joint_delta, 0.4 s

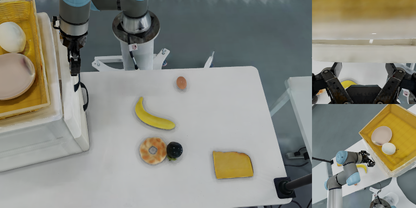R joints 117 -81 -111 -75 74 78, 478 20 286, 18 -21 -96, -77 -64 0, 84. Camera 830 466 999, -42 -17 -89, -42 91 3

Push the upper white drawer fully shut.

R503502505492500503501
